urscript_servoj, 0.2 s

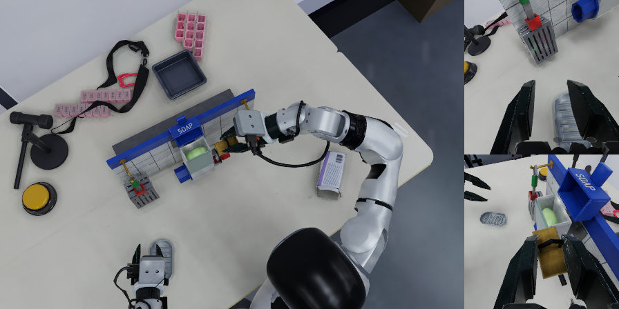R joints -77 -70 40 -8 78 51 28, 327 -54 238, 38 78 -50, 90 -43 2, 24. L joints -46 113 -87 -30 -62 -25 4, 263 208 120, 78 -42 -46, -57 -78 -26, 34. Camera 80 115 1139, 23 -17 -96, -59 -81 0
servoj([-1.3477, -1.2276, 0.6918, -0.1371, 1.3697, 0.8956, 0.4853]) # right
rq_move(181) # right
servoj([-0.8110, 1.9803, -1.5244, -0.5214, -1.0871, -0.4333, 0.0644]) # left
rq_move(149) # left

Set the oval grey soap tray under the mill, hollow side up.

servoj([-1.4890, -1.0603, 0.6965, -0.0180, 1.4114, 1.0324, 0.3403]) # right
rq_move(217) # right
servoj([-0.7173, 1.9212, -1.6699, -0.5896, -1.2999, -0.5841, 0.2755]) # left
